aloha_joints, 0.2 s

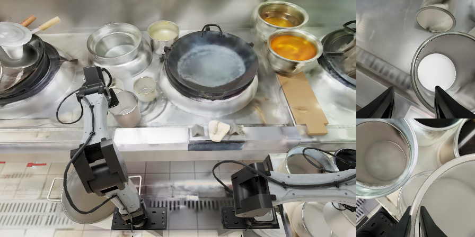R joints -92 63 71 -78 -13 -49, 30 -425 222, 21 -33 -92, -67 -74 11, 10. L joints 18 96 88 -49 -6 -10, 407 357 204, 49 26 -83, 49 -87 1, 44. Camera -111 40 859, 56 2 -83, -1 -100 -3
[0.310, 1.683, 1.540, -0.850, -0.105, -0.181, 0.45, -1.607, 1.103, 1.235, -1.367, -0.225, -0.856, 0.10]

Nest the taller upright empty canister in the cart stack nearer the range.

[0.310, 1.683, 1.540, -0.850, -0.105, -0.181, 0.45, -1.645, 1.084, 1.163, -1.373, -0.275, -0.879, 0.00]
